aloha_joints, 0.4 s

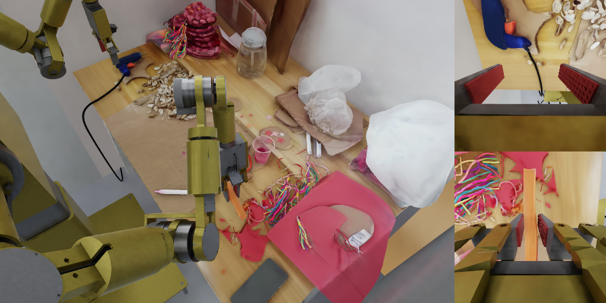R joints -52 98 -138 90 22 -128 -24, 448 -254 54, -3 -15 -99, -98 18 0, 22. L joints -121 -83 107 -116 -25 143 -34, 407 439 104, -1 0 -100, 2 -100 0, 83. Camera 182 -609 857, 34 48 -81, 81 -58 0
[-2.120, -1.443, 1.873, -2.032, -0.443, 2.499, -0.587, 1.00, -0.914, 1.708, -2.408, 1.575, 0.380, -2.226, -0.427, 0.27]

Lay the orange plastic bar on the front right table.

[-2.120, -1.443, 1.873, -2.032, -0.443, 2.499, -0.587, 1.00, -1.105, 1.567, -2.477, 2.026, 0.406, -2.424, -0.349, 0.20]
